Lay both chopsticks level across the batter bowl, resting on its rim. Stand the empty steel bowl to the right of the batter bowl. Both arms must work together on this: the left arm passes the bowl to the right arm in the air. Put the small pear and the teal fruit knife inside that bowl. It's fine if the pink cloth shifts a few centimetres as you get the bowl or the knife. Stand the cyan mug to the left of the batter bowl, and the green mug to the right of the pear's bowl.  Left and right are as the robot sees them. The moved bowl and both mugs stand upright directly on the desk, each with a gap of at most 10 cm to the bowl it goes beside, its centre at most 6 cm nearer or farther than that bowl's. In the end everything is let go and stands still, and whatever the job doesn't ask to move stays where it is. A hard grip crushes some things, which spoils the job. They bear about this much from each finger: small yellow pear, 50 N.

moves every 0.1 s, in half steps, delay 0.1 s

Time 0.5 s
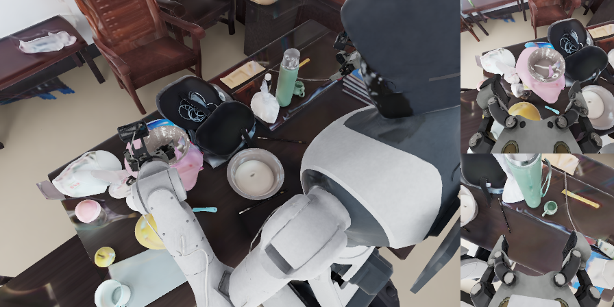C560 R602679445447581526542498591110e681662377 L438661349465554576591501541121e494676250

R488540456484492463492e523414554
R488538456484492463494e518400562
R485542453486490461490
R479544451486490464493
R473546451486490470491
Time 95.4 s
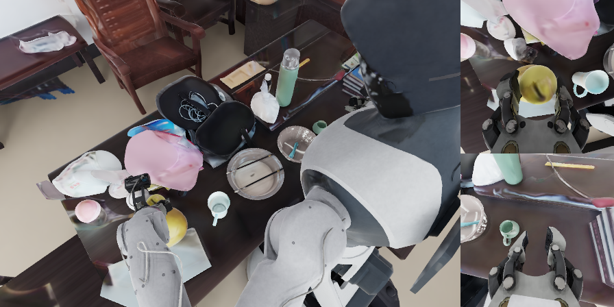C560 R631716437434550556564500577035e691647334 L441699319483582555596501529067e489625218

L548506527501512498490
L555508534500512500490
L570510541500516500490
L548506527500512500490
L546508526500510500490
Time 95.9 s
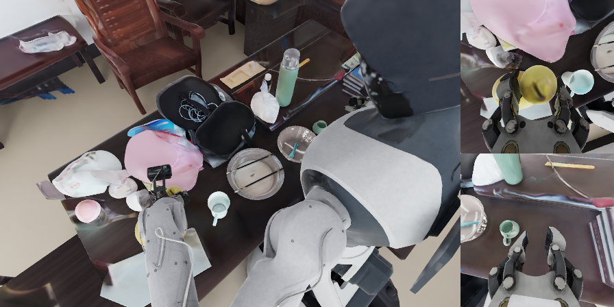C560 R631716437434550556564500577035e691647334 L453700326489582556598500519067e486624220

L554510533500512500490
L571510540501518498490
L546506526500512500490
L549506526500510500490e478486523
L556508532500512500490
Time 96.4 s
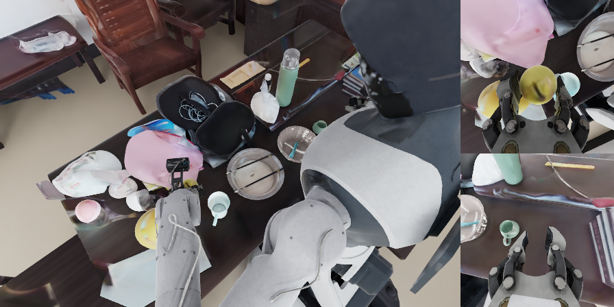C560 R631716437434550556564500577035e691647334 L464702334493582557599501511067e481622225

L573510538500518500490
L547508525500512500490
L549508526500512500490
L556508532500512500490
L573508538501516498490
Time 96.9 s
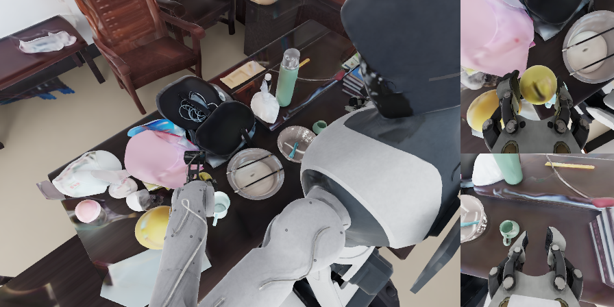C560 R631716437434550556564500577035e691647334 L478704342500582557600501499067e475621233

L550508524500510497490
L549508523498510499490
L558508531500512500490
L574510537501518498490
L550508522500512500490
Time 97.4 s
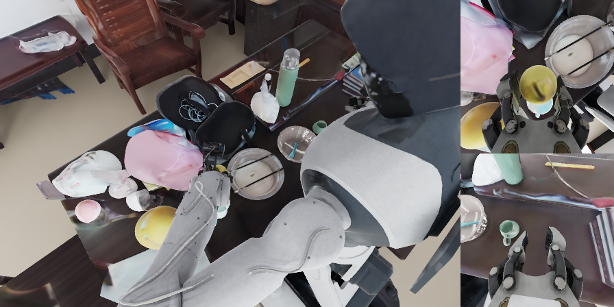C560 R631716437434550556564500577035e691647334 L492707350506582557599501489067e468620244

L549508523500510500490
L559508529500512500490
L572510535498516499490e480522564
L550504524500510497490e489522541
L547506525501510498490
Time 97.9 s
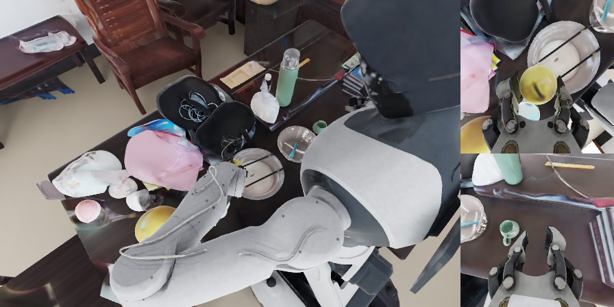C560 R631716437434550556564500577035e691647334 L505709356512582556598500479066e463622259

L553508530502512501490
L568508537500514500490
L546506526501510498490
L547506525501510498490
L555508528500510500490
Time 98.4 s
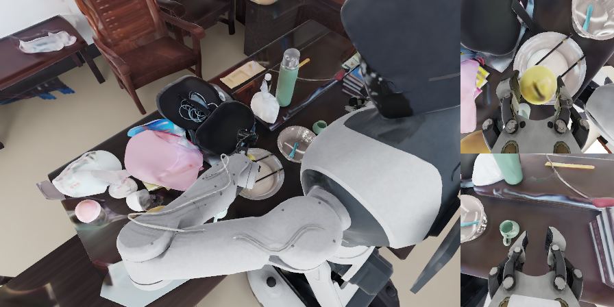C560 R631716437434550556564500577035e691647334 L516711362516582555596500472066e461626271

L569508536500514500490e504532569
L546506523500510500490e505528544
L547506525501508498490
L555508531502510501490
L569508536501514498490
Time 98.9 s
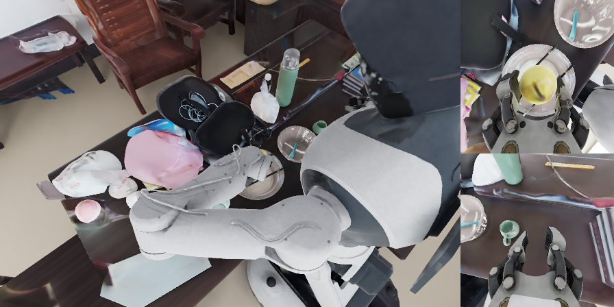C560 R631716437434550556564500577035e691647334 L531713369521582553593500462066e462632286

L546506523501510498490
L545506525500510500490
L556508530500512500490
L569508536501512498490e529534559
L546506523500508500490e520528535
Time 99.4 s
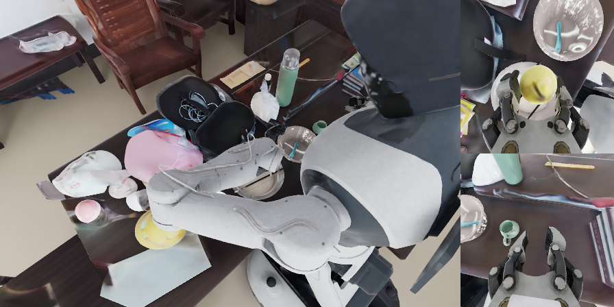C560 R631716437434550556564500577035e691647334 L545715376527582550588500453066e467636300

L547504525500508500490
L555506531502510501490
L569508536503514500490
L546506523501510498490
L545506525501508498490
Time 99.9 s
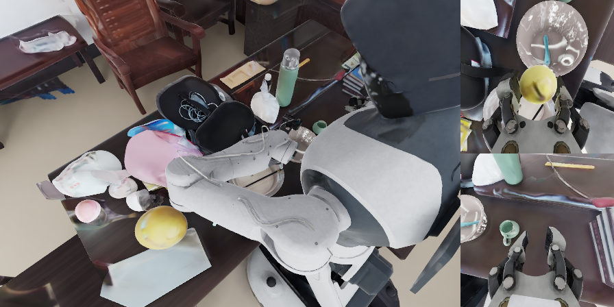C560 R631716437434550556564500577035e691647334 L557717382530582548584500446066e474641311

L555510531500510500490
L571510534500514500490
L546506523500508500490e532524527
L540516524501506498490e533530520
L549530532501508498490
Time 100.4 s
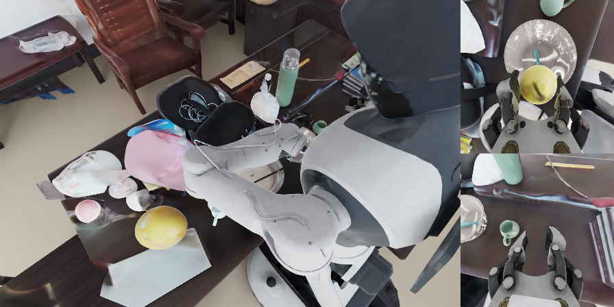C560 R631716437434550556564500577035e691647334 L569720390534582546580500439066e483646321

L558534537500510500490
L537524521
L523528517
L517538517
L517540517
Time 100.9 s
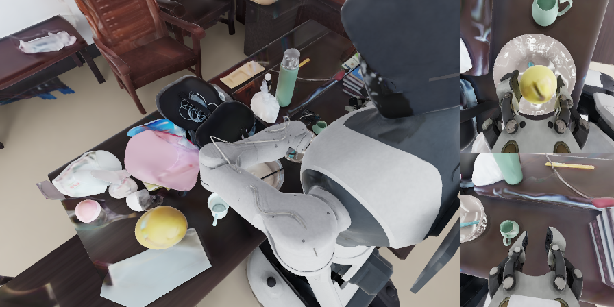C560 R631716437434550556564500577035e691647334 L578728396536582544577500436066e492651326

L514532515
L512524510e518522500
L509518508e515520497
L510514506
L508506506
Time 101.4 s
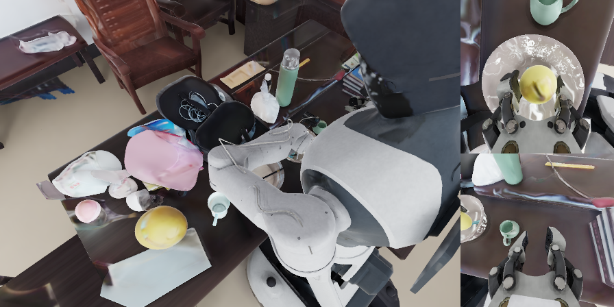C560 R631716437434550556564500577035e691647334 L580734398536582544577500436066e496655327

L506506502
L502510501
L501514498
L501514498
L503510500
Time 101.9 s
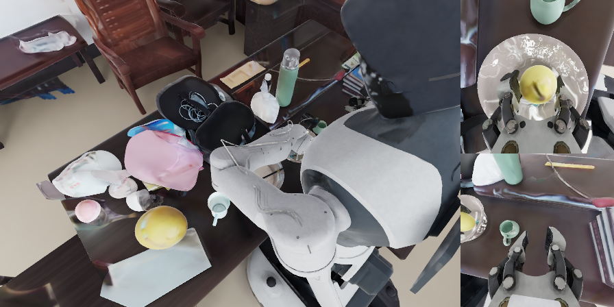C560 R631716437434550556564500577035e691647334 L581737399536582544577500436066e498656327

L503506500
L501504498
L500504497
L500504497
L500504497
L500504497
L500504497
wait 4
L498502499500500500515
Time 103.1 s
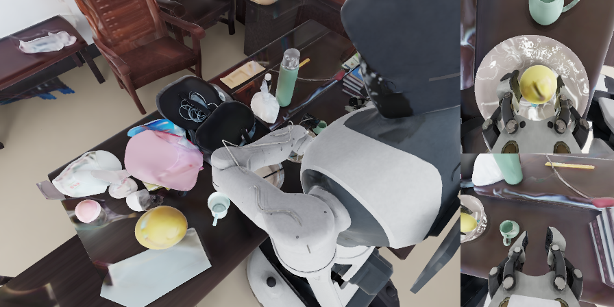C560 R631716437434550556564500577035e691647334 L581737399537582545577501436066e498657327

L498502499500500500515
L497500500500500500511
L500492506
L500492506
L502494504
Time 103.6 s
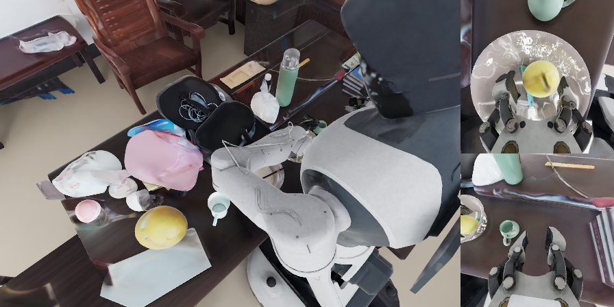C560 R631716437434550556564500577035e691647334 L581738398536582544577500436080e498657327

L500496503
L495472493
L489446485
L485434484
L482436484
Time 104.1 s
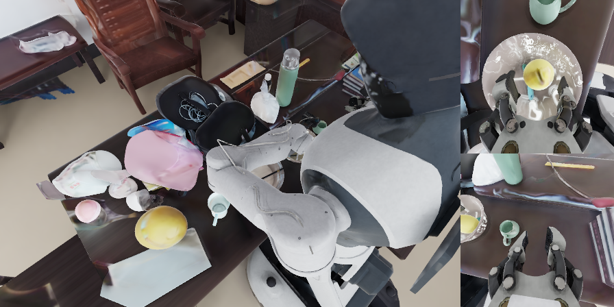C560 R631716437434550556564500577035e691647334 L579730396536582544577500436080e493653326

L472440484
L466444484
L454450487e456482468
L451456487e457484464
L447460489
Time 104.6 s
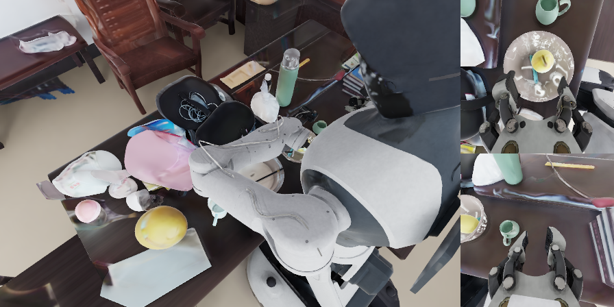C560 R631716437434550556564500577035e691647334 L571718393536582544577500436080e484647321

L446462486
L442464488
L442464488
L465478494
L488492498
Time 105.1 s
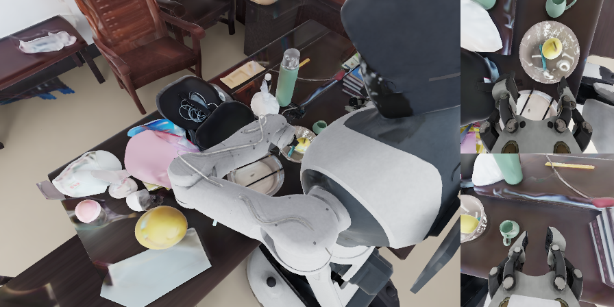C560 R631716437434550556564500577035e691647334 L557709390536582545577501436080e474642312

L503500497
hold
hold
hold
hold
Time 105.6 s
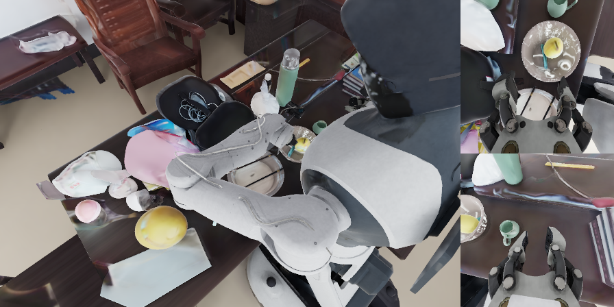C560 R631716437434550556564500577035e691647334 L557709389536582544577501436080e474641312

hold
hold
hold
hold
hold
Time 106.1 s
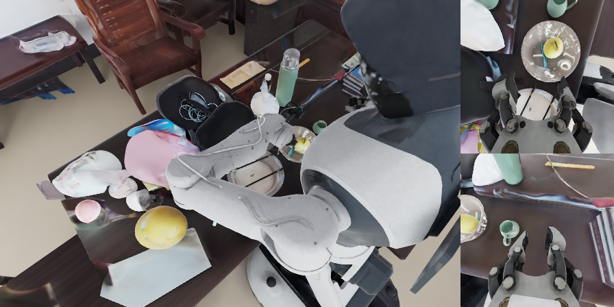C560 R631716437434550556564500577035e691647334 L557709389536582544577501436080e474641312

hold
hold
hold
hold
hold
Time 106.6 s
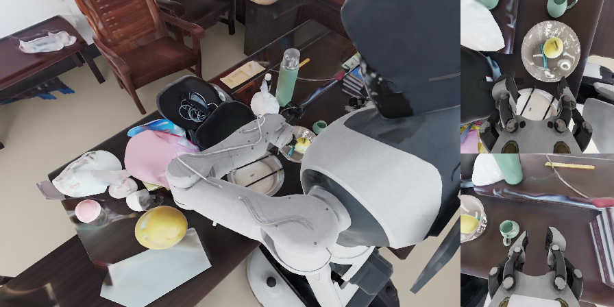C560 R631716437434550556564500577035e691647334 L557709389536582544577501436080e474641312

done
